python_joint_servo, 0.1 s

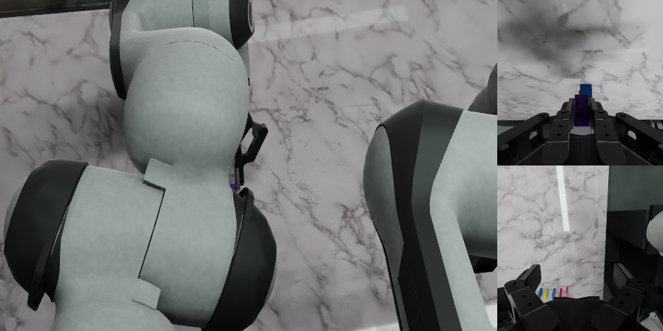R joints -28 -45 24 -154 18 109 29, 318 -223 302, -3 2 -100, -100 2 3, 85. L joints -31 55 19 -73 -24 79 -51, 506 7 63, -72 2 -70, -3 -100 0, 17. Camera 111 25 945, 42 -5 -91, -12 -99 0
right.servo_j([-0.493, -0.786, 0.417, -2.691, 0.319, 1.895, 0.505])
right.gripper.move(0.085)
left.servo_j([-0.537, 0.965, 0.334, -1.268, -0.422, 1.387, -0.882])
left.gripper.move(0.017)

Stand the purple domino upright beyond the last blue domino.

left.servo_j([-0.538, 0.981, 0.331, -1.256, -0.442, 1.402, -0.901])
left.gripper.move(0.000)
